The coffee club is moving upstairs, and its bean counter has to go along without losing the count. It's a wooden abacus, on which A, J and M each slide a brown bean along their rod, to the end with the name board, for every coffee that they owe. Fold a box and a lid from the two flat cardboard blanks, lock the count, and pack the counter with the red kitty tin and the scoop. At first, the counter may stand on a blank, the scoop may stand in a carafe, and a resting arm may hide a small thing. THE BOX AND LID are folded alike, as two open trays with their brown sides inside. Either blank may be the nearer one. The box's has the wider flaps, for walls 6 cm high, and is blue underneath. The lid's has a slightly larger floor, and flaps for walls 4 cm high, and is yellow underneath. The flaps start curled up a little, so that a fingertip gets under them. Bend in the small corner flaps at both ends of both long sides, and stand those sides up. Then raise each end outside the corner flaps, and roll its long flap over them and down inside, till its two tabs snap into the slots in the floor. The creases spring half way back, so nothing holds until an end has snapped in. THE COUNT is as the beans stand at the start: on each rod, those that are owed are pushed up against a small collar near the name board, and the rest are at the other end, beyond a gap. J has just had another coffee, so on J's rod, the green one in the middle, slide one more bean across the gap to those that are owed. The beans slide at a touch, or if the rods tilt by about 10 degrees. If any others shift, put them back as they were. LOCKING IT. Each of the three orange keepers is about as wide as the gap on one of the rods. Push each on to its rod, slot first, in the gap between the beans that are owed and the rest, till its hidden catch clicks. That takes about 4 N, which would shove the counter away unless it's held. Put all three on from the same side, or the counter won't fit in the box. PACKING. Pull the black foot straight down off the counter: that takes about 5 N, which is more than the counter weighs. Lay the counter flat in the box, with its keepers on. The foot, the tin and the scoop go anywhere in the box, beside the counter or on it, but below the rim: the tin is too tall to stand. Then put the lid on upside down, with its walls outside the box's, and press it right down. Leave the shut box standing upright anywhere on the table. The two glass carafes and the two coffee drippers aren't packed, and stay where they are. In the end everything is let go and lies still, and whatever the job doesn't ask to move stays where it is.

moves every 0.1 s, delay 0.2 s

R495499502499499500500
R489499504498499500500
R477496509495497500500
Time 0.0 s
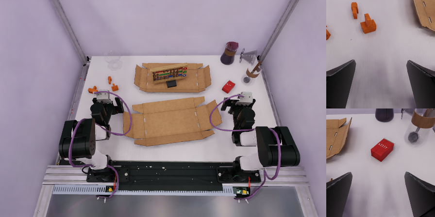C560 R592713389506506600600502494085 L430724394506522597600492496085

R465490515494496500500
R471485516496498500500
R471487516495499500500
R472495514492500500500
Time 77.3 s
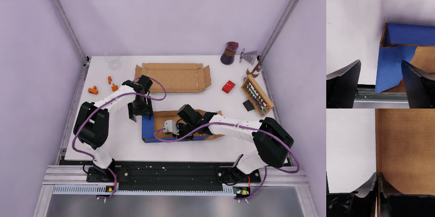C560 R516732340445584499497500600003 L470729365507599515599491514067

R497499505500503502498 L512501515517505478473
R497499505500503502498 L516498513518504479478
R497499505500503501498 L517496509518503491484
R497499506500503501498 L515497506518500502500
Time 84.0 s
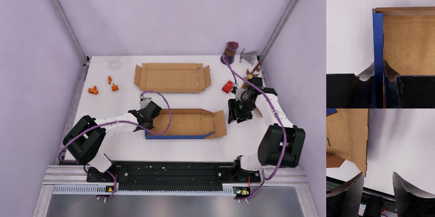C560 R587721358475595519597523511048 L475738364497582557600503501008

R510488515504507499500
R510489514504507500500 L500500498
R510489513504507500500 L500500498
R509488514505507500500 L501500498
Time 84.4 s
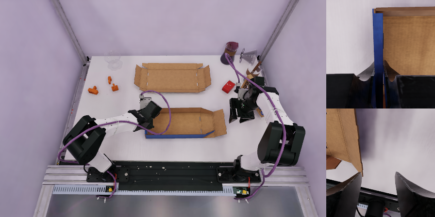C560 R590722359478596518597522504054 L475738364497582558600503501008

R506487513505504499500 L501500498
R503487513506502499500 L501500498
R502486513506501500500 L501500497
R501487512506500500500 L501500497
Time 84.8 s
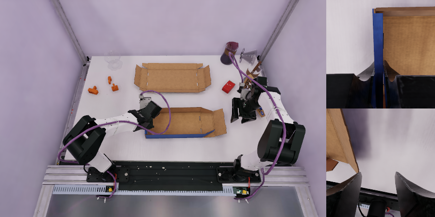C560 R592722359479596518598522498054 L475738364496582558600503502008

R501487512506500500500 L501500497
R501487512506500500500 L501500497
R501486512506500500500 L501500497
R501487512506500500500 L501500498
R501486512506500500500 L501500498
R501487512506500500500 L501500498
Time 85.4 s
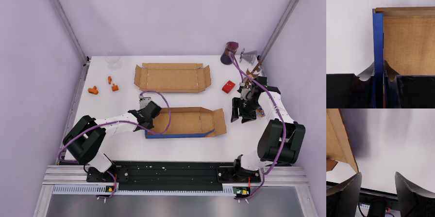C560 R592722359479596518598522498054 L474738364496582558600503503008

R501487512506500500500 L501500498
R501487512507500500500 L501500498
R501486512507500500500 L501500498
R501486512506500500500 L501500498
R500486511506500500500 L501500498
R500486512506500500500 L502500499
R501487512506500500500 L502499499
R501487512507500500500 L502499499
R501487512507500500500 L502499499
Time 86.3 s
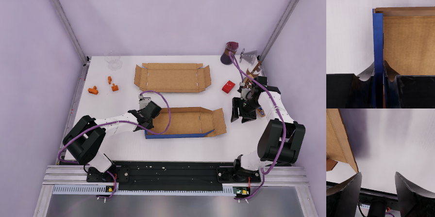C560 R592722360479596518598522497054 L474738364496582557600503503008

R501487512506500500500 L502499500
R500487511506500500500 L502499500
R500487511506500500500 L502499500
R501487511506500500500 L502499500
R501487511506500500500 L502499500
R501487511506500500500 L502499500
R500487516506499500500 L502500500
R500487519506498500500 L502501501498501500493
R500487521506498500500 L502501501
R499487521507498500500 L503501501
R499487521507498500500 L503501502498501500493
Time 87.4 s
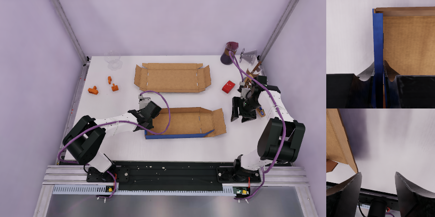C560 R592722361479596518598522497054 L474739363496583556600503503008

R499487521507498500500 L504502503
R498487521507497500500 L504502503
R498487518507498500500 L504503504498501500493
R498486516508498500500 L505504504497501500493
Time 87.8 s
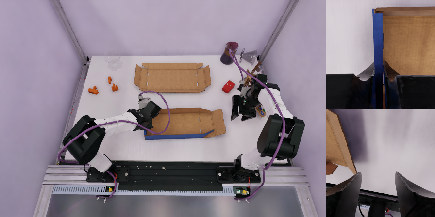C560 R593723363479596517598522497054 L474739363496584555600503503008

R498486515508498500500 L505504504
R498486515508498500500 L505503504
R498486515508498500500 L504503503
R498486515508498500500 L504503503
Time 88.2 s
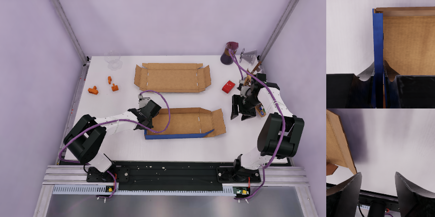C560 R593723363479596517598522497054 L474739363496585553600503503008

R498486515508498500500 L504503503
R498487514507498500500 L504503503
R498490510506498500500 L504503503
R498493506504499500500 L504503503
